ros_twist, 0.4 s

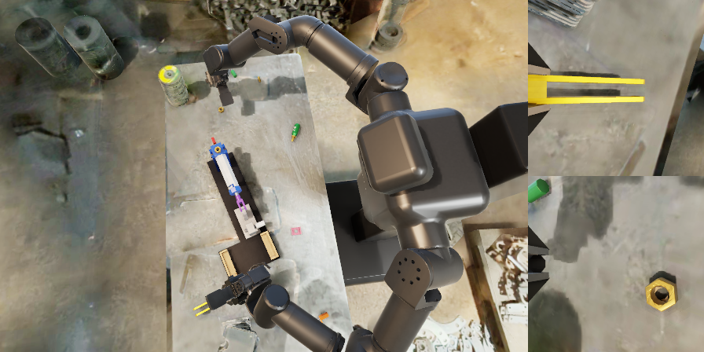R 461 -611 47, 9 -38 -92, 97 25 0, 16. L 491 238 48, 46 17 -87, 34 -94 -1, 27. Camera 364 209 1220, -4 -31 -95, -99 12 0

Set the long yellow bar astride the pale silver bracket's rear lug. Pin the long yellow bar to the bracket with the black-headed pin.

right_twist: {linear: {x: -0.073, y: 0.190, z: 0.107}, angular: {x: 0.17, y: -0.12, z: 0.35}}
right_gripper: {position: 0.000}
left_twist: {linear: {x: -0.097, y: -0.055, z: 0.146}, angular: {x: 0.01, y: 0.03, z: -0.86}}
left_gripper: {position: 0.000}
